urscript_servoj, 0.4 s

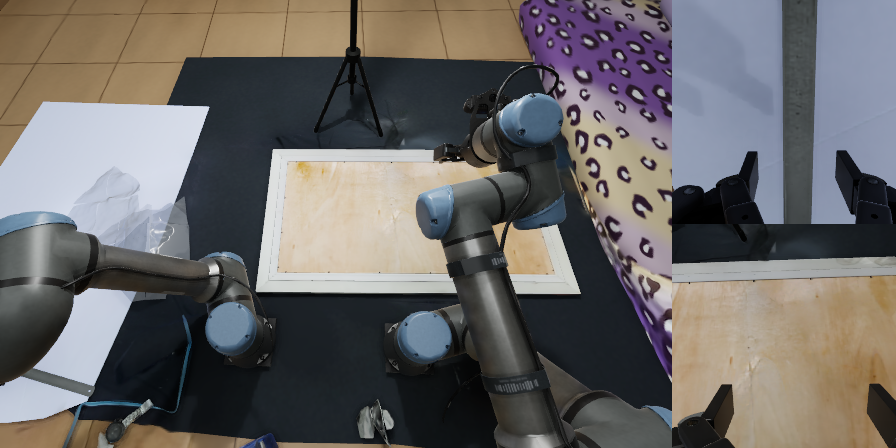R joints -73 -54 -112 -78 82 14, 369 -303 424, 47 0 -88, 0 -100 0, 88. L joints 22 -121 -92 -57 90 32, -115 886 60, 0 0 -100, 98 -19 0, 54. Camera -137 -40 1051, 46 3 -89, 4 -100 -1
servoj([-1.2780, -0.9341, -1.9479, -1.3544, 1.4361, 0.2416]) # right
rq_move(0) # right
servoj([0.3823, -2.1108, -1.6030, -0.9938, 1.5722, 0.5522]) # left
rq_move(97) # left

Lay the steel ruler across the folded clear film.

servoj([0.3783, -2.1310, -1.6239, -0.9532, 1.5720, 0.5478]) # left
rq_move(110) # left
